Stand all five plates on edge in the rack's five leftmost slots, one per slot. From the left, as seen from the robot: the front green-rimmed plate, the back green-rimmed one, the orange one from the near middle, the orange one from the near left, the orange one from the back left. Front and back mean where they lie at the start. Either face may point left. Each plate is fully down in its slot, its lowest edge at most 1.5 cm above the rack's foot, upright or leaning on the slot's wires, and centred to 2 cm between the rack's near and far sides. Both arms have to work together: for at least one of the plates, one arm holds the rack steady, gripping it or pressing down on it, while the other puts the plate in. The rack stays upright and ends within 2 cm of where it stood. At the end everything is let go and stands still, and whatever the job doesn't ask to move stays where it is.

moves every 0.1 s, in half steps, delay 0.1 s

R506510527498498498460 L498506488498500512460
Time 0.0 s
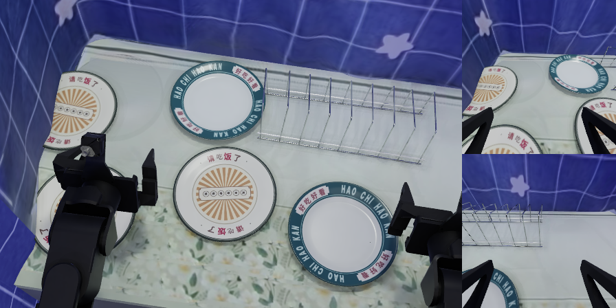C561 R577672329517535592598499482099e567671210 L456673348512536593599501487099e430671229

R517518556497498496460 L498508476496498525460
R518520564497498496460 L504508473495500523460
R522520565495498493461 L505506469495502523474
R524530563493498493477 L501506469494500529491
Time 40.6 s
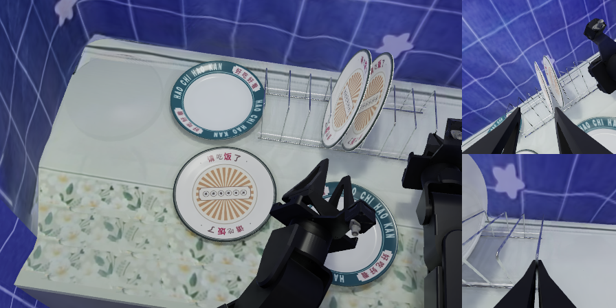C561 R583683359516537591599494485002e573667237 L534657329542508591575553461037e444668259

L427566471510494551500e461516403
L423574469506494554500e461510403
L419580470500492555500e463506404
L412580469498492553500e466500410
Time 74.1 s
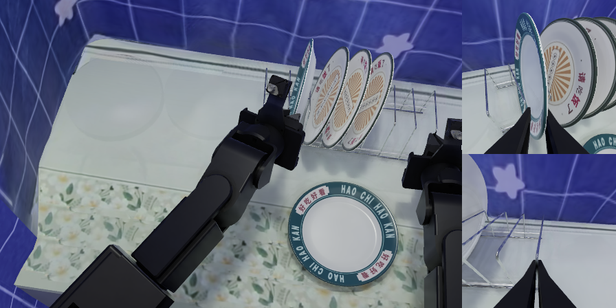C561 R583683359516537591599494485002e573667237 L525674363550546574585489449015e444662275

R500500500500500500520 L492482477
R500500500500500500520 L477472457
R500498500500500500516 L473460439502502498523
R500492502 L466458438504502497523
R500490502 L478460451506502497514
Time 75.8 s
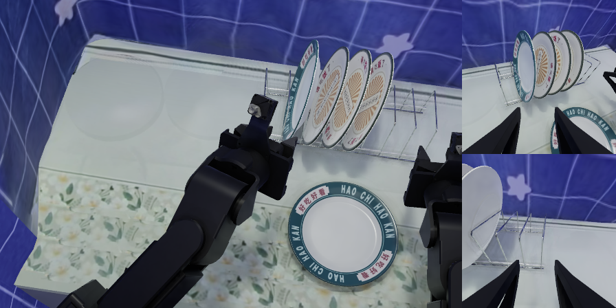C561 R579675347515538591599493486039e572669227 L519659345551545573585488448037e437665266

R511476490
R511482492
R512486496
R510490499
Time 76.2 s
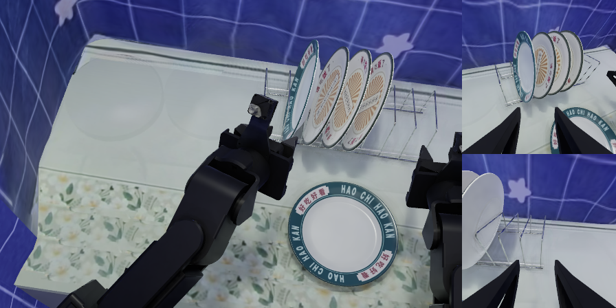C561 R579672346515538591599493486039e572669226 L519659345551545573585488448037e437665266

R510492499
R510492499
R508492499
R504494499
hold
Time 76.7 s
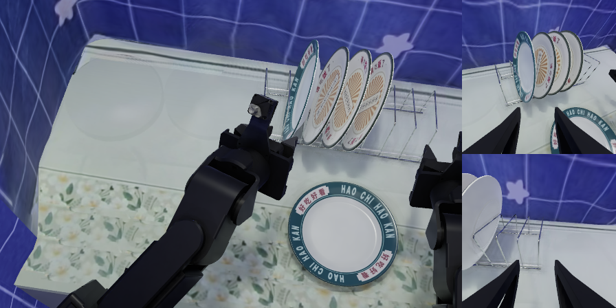C561 R580671346516537591599493486039e573669226 L519659345551545573585488448037e437665266

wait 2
R500502498e500500498
R497504492499500492500e497502492
R492510485498498484500e496502484
R482516476496494476500e494504475
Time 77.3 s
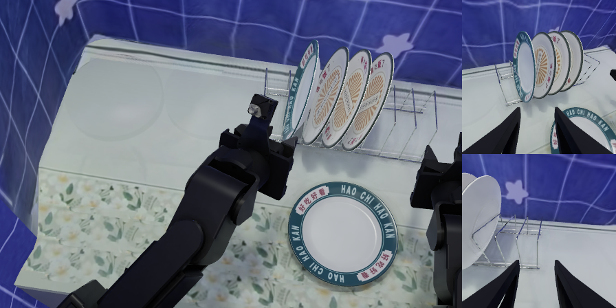C561 R581672345518537591598489485039e572670224 L519659345551545573585488448037e437665266

R471520470496490470500e493504467
R462520465495486466500e492504461
R456522460494484462500e492502457
R453522454494482460500e489502451
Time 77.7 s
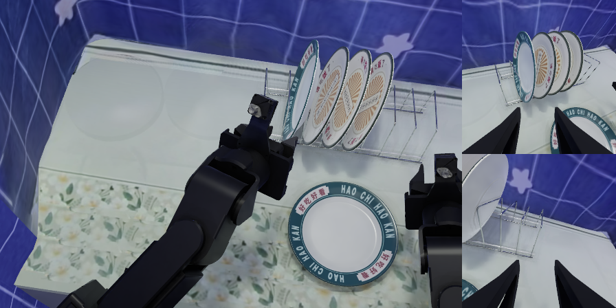C561 R578675338522535591593464492039e571670217 L519659345551545573585488448038e437665266

R444526450492480457500e488500447
R443526446491478455500e487500443
R433526443492474457500e485498444
R437524441492476457500e485496440
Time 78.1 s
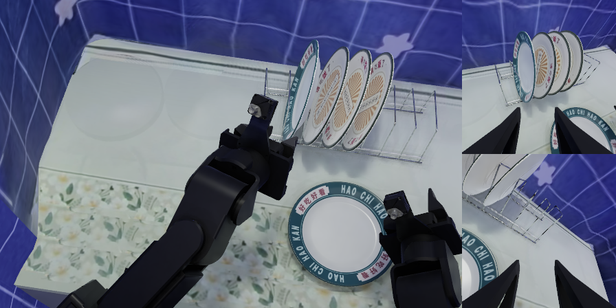C561 R569680327520533592575434507039e570670206 L519659345551545573585488448038e437665266

R432526437492474457500e485494440
R432524437490472459500e485490442
R432524435488472461500e485490442
R436518437490474463500e483488444
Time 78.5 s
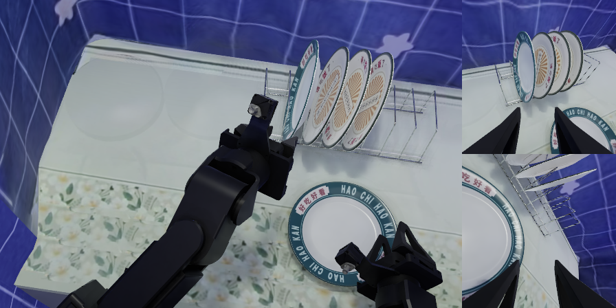C561 R559686315515534593547415524039e568668194 L519659345551545573585488448038e437665266

R440518438491476465500e484486448
R444518440489478467500e485486452
R449514445490478473500e485486456
R454508452492480477500e486488462
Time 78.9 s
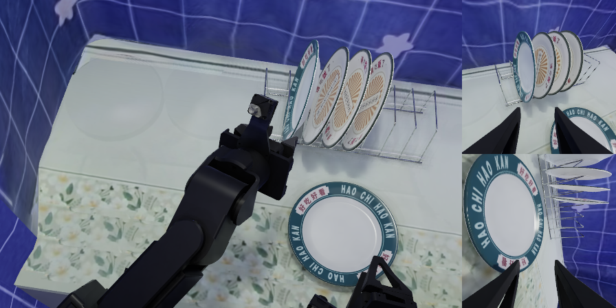C561 R551689303509538592519408536039e566665184 L519659345551545573585488448038e437665266

R464508459493486479500e487488468
R465506467494488485500e488490475
R472504476497490490500e489494481
R480500485497494494500e490496489
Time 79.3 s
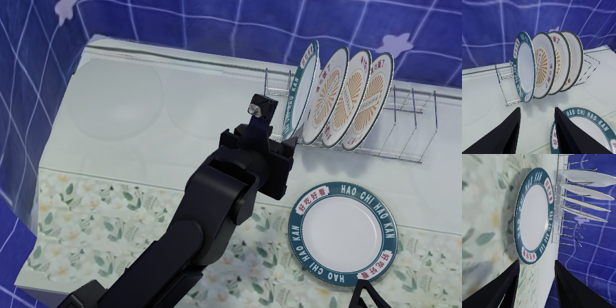C561 R547691296507540591503409540039e565663179 L519659345551545573585488448038e437665266

R485502492e491500495
R486498500
R488500500
R486500500
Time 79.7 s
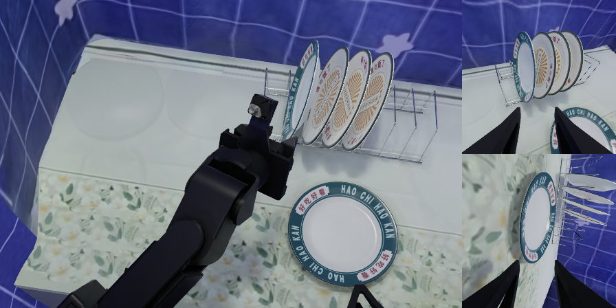C561 R546691295507541591502409541039e565662178 L519659345551545573585488448038e437665266

R488500500
R490500500
R494500501
hold
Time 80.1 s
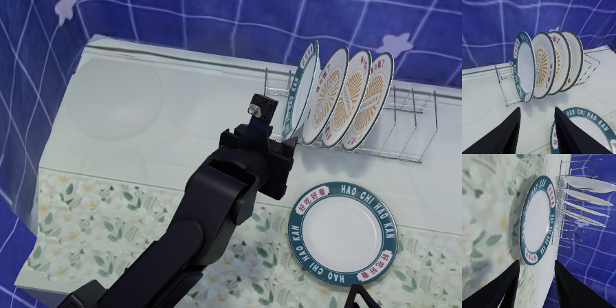C561 R545691295506541591502409541039e564662178 L519659345551545573585488448038e437665266

hold
hold
hold
R497516507 L470494500502486498500
R494530513 L439490499503474495500
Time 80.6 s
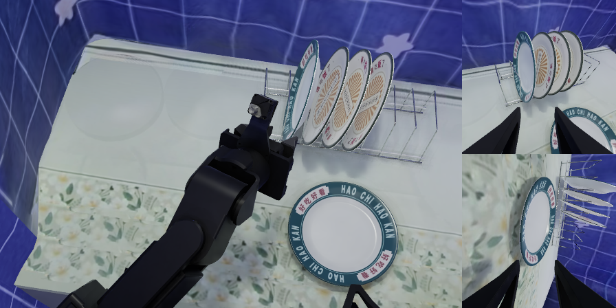C561 R544690295506541591502409541039e564663178 L518659345550544575586488450038e436665266

R496538513 L446496492501478494500
R498534516 L440498493501476494500
R501522522 L429492498503472491500
R501518520 L441492497501478492500
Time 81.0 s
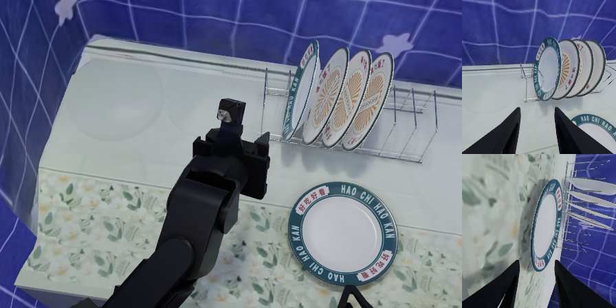C561 R544695296506542591502409542039e563663180 L506657345537541583593486465038e435667260

R501514520 L441494495501476494500
R502510524 L431490498503472493500
R502506524 L445496494501478492500
R502504528 L445496494501476494500
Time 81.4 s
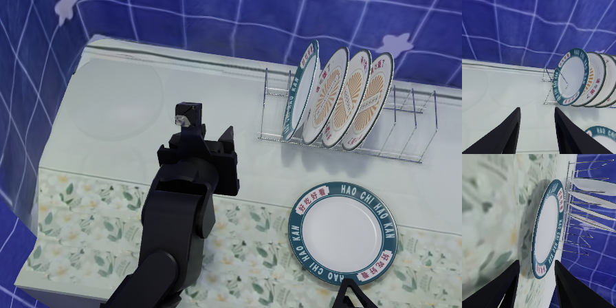C561 R544697300506541591502409541039e563665183 L492655345522537590597482483038e434669253

R504506528 L433492498503470491500
R504504526 L445494496501476492500
R504502528 L450494493501478492500
R504506526 L447494496500476490500
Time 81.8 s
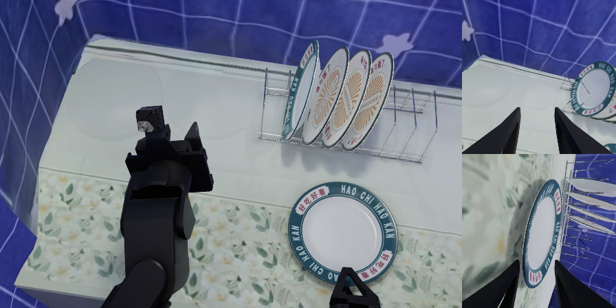C561 R544697303506541591502409541039e563666187 L480653345507534594598480500038e434670249

R506506527 L445496494501476492500
R505504519 L471498496501486494500
R503504510 L479500495501490494500
R505504505 L477502495499488494500
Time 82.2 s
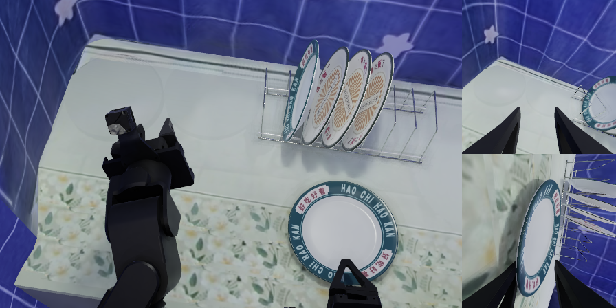C561 R544697306506541591501409541039e563667189 L472651345497532595597477511038e435670247

R505504505 L473502494499488496500
R505504505 L479502495499490496500
R505504505 L483504494497492496500
R503502506 L485504496499492496500
